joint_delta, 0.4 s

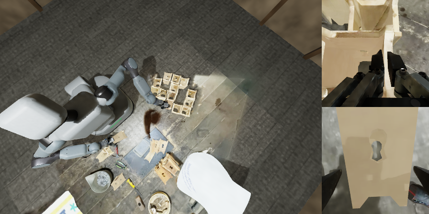R joints -79 34 -18 108 -2 -28 -22, 140 -163 63, 8 36 -93, 97 -23 0, 101. L joints 111 -36 -43 -107 -79 11 -35, 321 556 199, 56 36 -75, 51 -86 -3, 7. Camera 411 341 1449, -12 12 -98, 69 72 0

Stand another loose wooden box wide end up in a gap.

R514528488468487509497501 L433471572565540486525493
